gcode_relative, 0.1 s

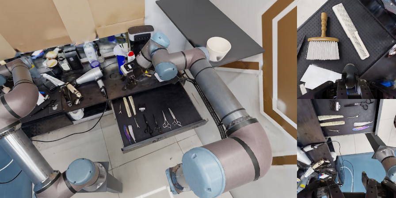R 381 109 372, -11 60 -79, -98 -18 1, 58. L 556 885 64, -3 -2 -100, 42 91 -3, 21. Camera -134 -2 1035, 54 -2 -84, -3 -100 1

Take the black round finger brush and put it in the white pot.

T1 G91 G1 X0.0 Y0.0 Z0.0 A0.0 B0.0 C0.0 S58.1
T2 G91 G1 X0.1 Y-0.2 Z-0.4 A0.0 B0.0 C0.0 S0.5
